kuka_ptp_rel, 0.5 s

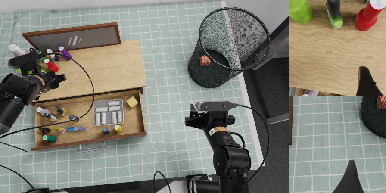R joints -10 47 -37 12 38 -12, 253 -306 215, 71 -3 -71, -4 -100 0, 61. L joints -25 95 -83 19 59 -43, 394 190 197, 45 9 -89, 20 -98 0, 31. Camera 124 -103 842, 28 -3 -96, -9 -100 1

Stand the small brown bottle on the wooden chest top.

R: GRIP(62.6)
L: PTP_REL {A1 -24.37, A2 -7.95, A3 30.64, A4 23.21, A5 -6.70, A6 -46.07}
L: GRIP(36.5)
